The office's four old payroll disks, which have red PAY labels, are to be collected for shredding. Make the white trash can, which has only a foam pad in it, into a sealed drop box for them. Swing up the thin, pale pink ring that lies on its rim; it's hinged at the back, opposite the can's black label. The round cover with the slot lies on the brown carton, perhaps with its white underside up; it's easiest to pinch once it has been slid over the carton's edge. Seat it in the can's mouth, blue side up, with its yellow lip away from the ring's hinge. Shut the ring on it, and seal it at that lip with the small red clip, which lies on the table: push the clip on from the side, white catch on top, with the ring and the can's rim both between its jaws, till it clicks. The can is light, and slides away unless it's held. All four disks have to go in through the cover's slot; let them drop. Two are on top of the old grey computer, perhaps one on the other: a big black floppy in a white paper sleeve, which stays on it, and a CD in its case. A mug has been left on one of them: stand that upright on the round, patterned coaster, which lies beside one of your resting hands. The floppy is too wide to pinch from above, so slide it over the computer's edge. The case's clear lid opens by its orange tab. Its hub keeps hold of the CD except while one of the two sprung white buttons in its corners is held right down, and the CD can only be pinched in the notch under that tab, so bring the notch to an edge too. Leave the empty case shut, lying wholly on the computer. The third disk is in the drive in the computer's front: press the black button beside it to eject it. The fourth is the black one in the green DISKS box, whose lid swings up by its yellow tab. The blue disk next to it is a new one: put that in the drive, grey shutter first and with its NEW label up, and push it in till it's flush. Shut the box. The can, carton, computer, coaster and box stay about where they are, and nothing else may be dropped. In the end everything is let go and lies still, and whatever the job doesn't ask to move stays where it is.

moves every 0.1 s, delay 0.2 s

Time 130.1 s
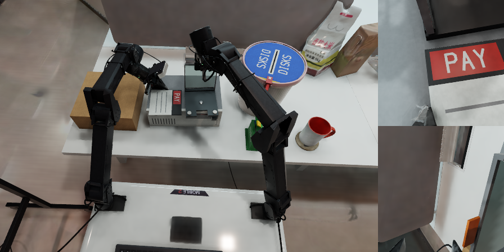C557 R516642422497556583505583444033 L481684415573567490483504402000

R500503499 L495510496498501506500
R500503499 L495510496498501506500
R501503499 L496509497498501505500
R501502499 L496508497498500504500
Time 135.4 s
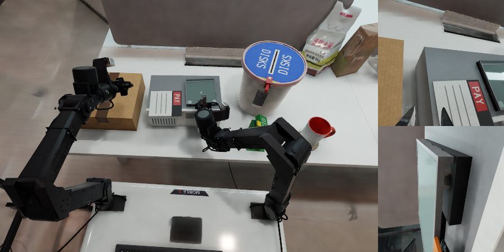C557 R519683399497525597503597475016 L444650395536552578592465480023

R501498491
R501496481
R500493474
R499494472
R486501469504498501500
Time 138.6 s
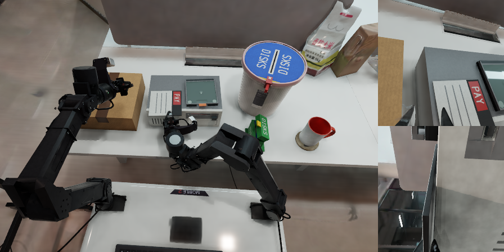C557 R485686389487502599502600499003 L444650395536552578592465480023

R500490500
R501478500
R512465503500502495498
R524455506500504492498
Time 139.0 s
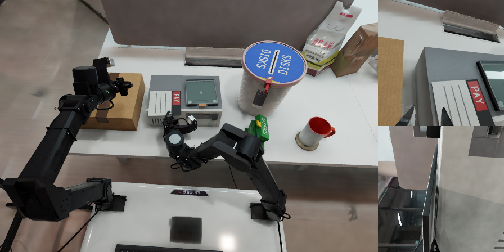C557 R484685389485503599503600497003 L444650395536552578592465480023

R539445511500506485498
R549440514499507479498
R557441516498507475498
R560445517497507472498
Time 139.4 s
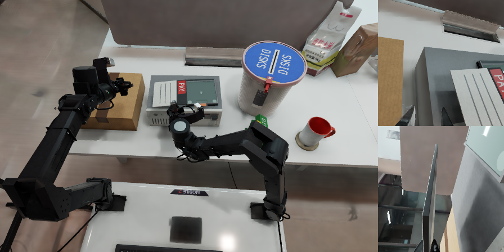C557 R493667391487507599515599495003 L444650395536552578592465480023

R564452519496508468498
R567455519496508466498
R570458519496508464498
R571457519496508464498
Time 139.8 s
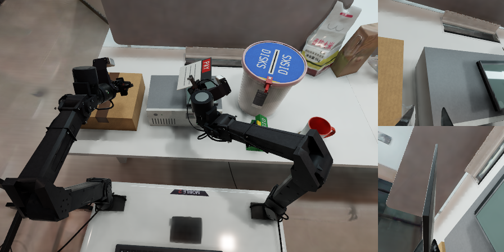C557 R517646397499514599547587488003 L444650395536552578592465480023

R570457519496508465498
R570456519496508465498
R571459519496507464498
R573461519497507464498
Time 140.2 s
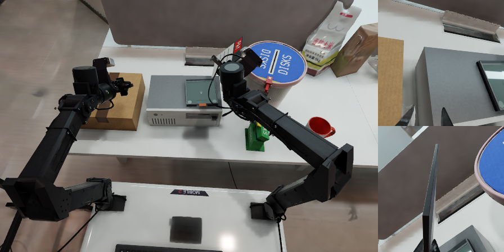C557 R544629404515519597577559477003 L444650395536552578592465480023

R570476519497507465498
R566489518497507466498
R549501515498506473498
R536505513500505479498
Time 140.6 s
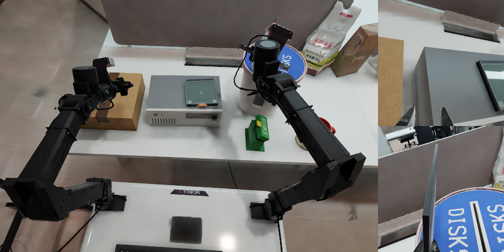C557 R572619411530517594592520467003 L444650395536552578592465480023

R519509508502502488498
R509511504504502495498
R503503501504502498498
R503494500504502499498
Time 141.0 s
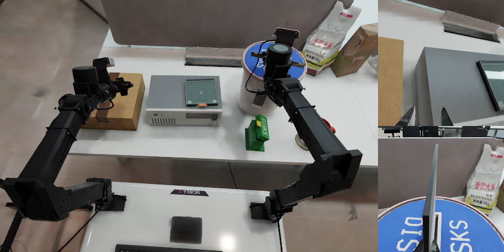C557 R583624415536515592593498464003 L444650395536552578592465480023

R504494500503502499498
R503494500503502499498
R503493499503502499498
R503493499503502499498
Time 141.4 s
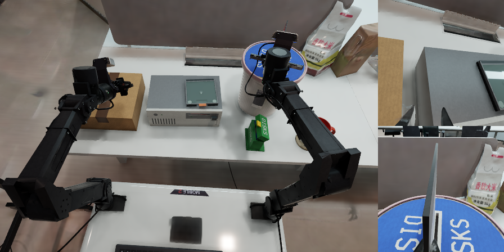C557 R583626415536513592593497464003 L444650395536552578592465480023

R503494500503502500498
R502494500
R501496499
R501498500
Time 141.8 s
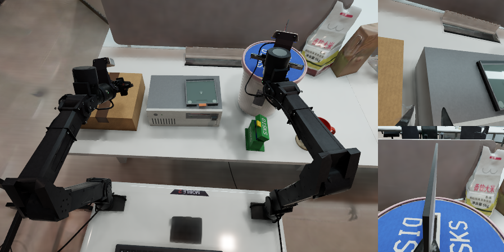C557 R584626415537512592593497463003 L444650395536552578592465480023

hold
hold
hold
hold
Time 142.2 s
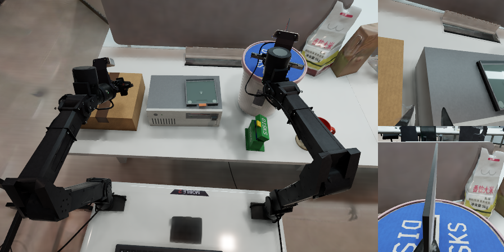C557 R584625415538510592593498462003 L444650395536552578592465480023

R501501500
R501503500
R501503500
R501502500
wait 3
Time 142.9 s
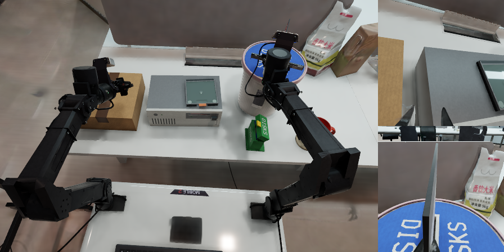C557 R584626415538510592593498462003 L444650395536552578592465480023

R502503500
R502505500
R501507500
R500507500
R500507500
R499509501
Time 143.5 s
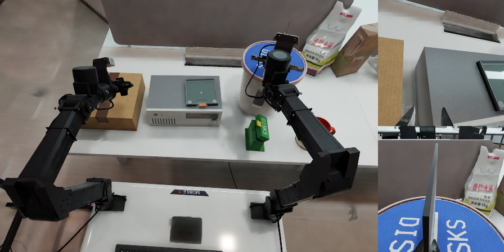C557 R585627415538510592593498462003 L444650395536552578592465480023

R499511501
R499512501
R499515501497500499498
R499517501496500499498
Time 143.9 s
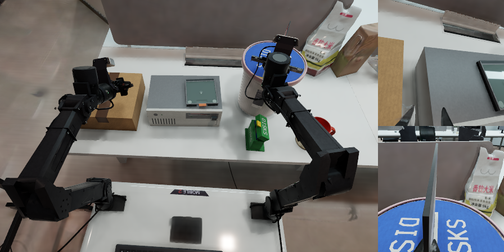C557 R585628415538508592592500462003 L444650395536552578592465480023

R499518501496500499498
R500500500500500500498
R500500500
R500502500
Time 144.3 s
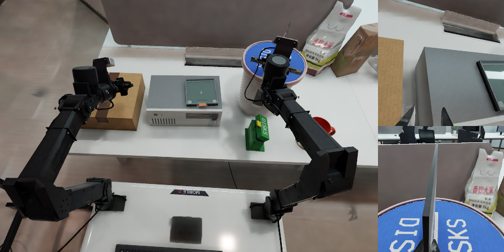C557 R585628414538506592592501461003 L444650395536552578592465480023

R500502500
R500502501
R500502499
R499501498
R499501498
hold
R499502502497500499498
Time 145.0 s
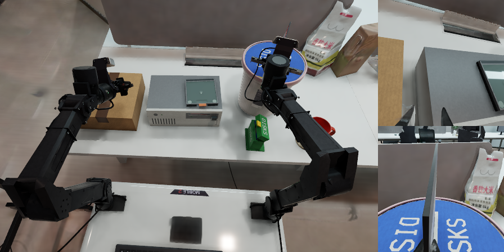C557 R585628414538506592592500462003 L444650395536552578592465480023

R499503504493499498498
R499506504494499499498
R499510503496499499498
R500509502
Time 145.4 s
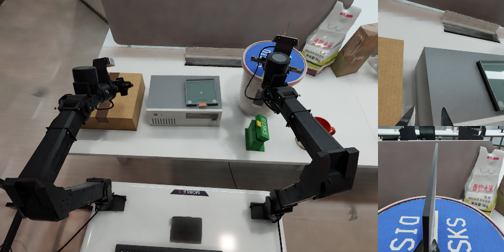C557 R585628414538509592592498462003 L444650395536552578592465480023

R500509501
R500509501
R500507501
R500506502
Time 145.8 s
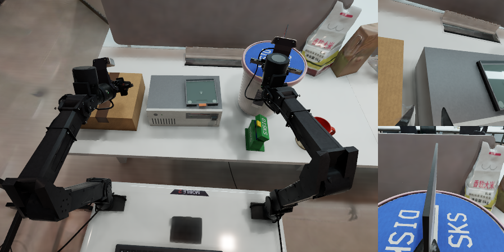C557 R585631415538512592593497463003 L444650395536552578592465480023

R500508502
R500507502
R499507501
R499507501
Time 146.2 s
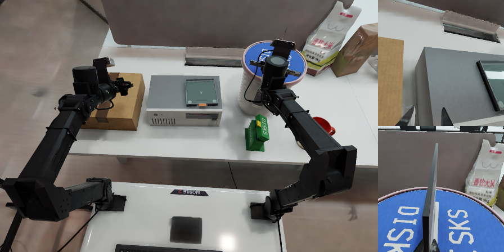C557 R585633415538512592593497463003 L444650395536552578592465480023

R499506501
R499503501
R499502501
R499502501
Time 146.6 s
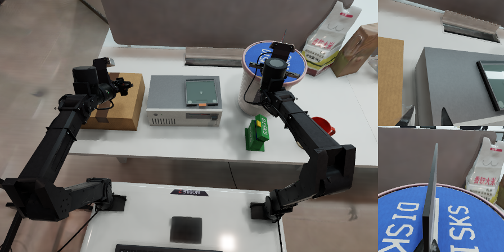C557 R585635415538512592593497463003 L444650395536551578592465480023

R499502501
R500502501
hold
hold
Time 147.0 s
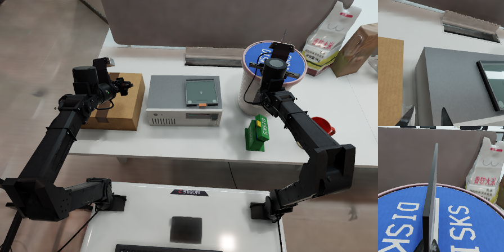C557 R585635415537512592593497463003 L444650395536551578592465480023

hold
hold
R500500500500500500520
R500500500500500500520
R500500500500500500514
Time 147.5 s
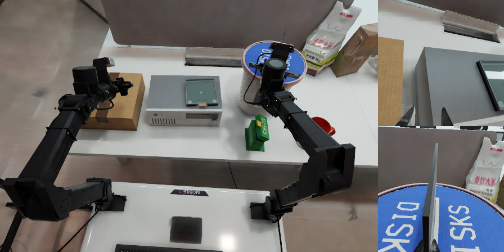C557 R585636415537511592593497463005 L444650395536551578592465480023

hold
hold
hold
hold
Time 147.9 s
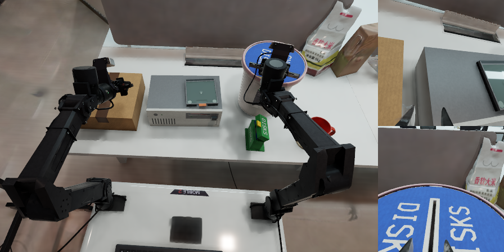C557 R585635415537511592593497463021 L444650395536551578592465480023

R496492492
R493482484
R477489472501499507500
R462502465503499515500
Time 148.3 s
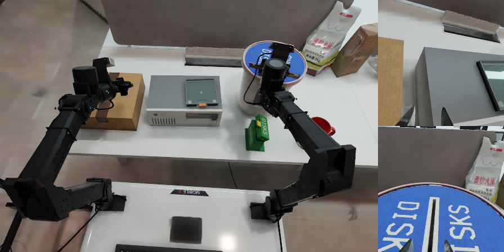C557 R584635414537512592593496463021 L444650395536551578592465480023

R449524461503498521500
R445535459503498524500
R453539465502499530500
R463539473502501535500
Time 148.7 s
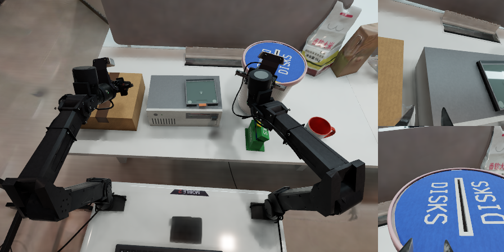C557 R567638401531515594593514467021 L444650395536551578592465480023

R472547479500503538479
R474553482499503539479
R474556485499502540491
R473555487499501541500
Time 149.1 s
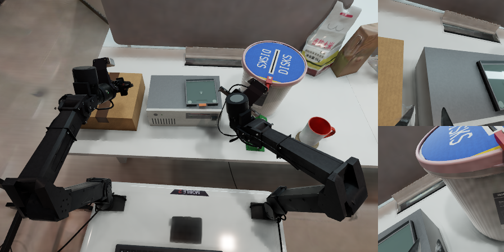C557 R552656390522525594580551468005 L444650395536551578592465480023

R472554487500501542500
R471553487500501542500
R474547488500501539500
R476540490500501536500
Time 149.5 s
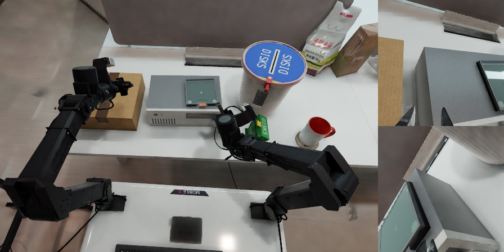C557 R542681385509534593546582465000 L444650395536551578592465480023

R482528494501501527500
R486519495501500520500
R493507498501501512500
R497501500500500506500
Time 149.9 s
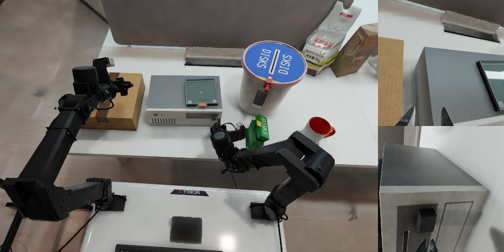C557 R534698381497536593512593465000 L444650395536551578592465480023

hold
hold
hold
hold
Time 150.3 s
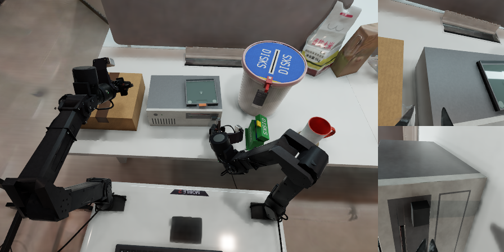C557 R532699381494535593505594465000 L444650395536551578592465480023

R500500507
R500500515
R499501516
R499501513
R499501511
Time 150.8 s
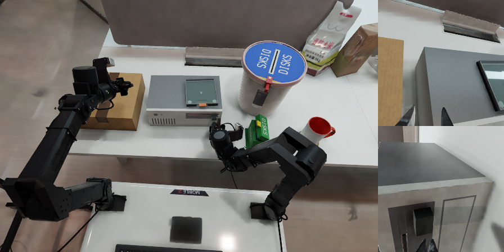C557 R532699384494535593504594465000 L444650395536551578592465480023

R499501510
R499500509501500499500
R500500509
R500499506
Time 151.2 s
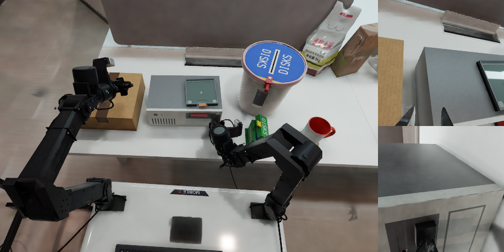C557 R532699388494535593504594465000 L444650395536551578592465480023

R500499505
R500498505
R500498505
R500498505
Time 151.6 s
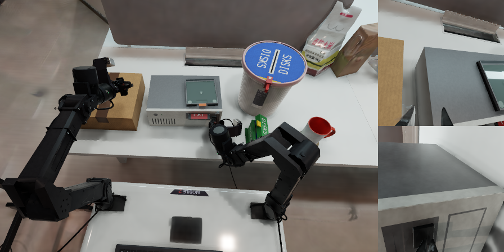C557 R531700388494535593505594465000 L444650395536551578592465480023

R501498505
R501498505
R500497505
R501497495
R501498485
R501495476505503500500
R499493472508505499500
R497488477514508500500
R495485483518511500500
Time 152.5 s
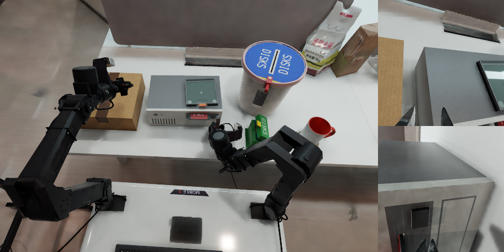C557 R531699382495532594506595468000 L444650395536551578592465480023

R487488496518513500516
R480491507515514502516
R480494510511511502512
R485498507508509501500
